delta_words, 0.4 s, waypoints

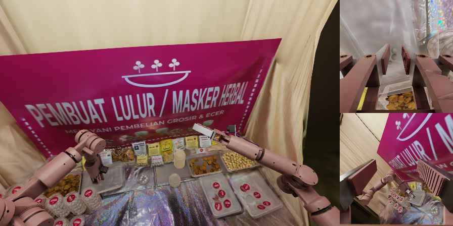R 91 379 392, -88 -13 46, 28 65 71, 68. L -349 788 419, -6 100 0, -3 0 -100, 21. Base. Camera 833, 0 63 77, 100 0 0

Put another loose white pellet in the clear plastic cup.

R right 0 open 1 L left 5 down 4 near 1 tipleft 1 open 2 B500500503
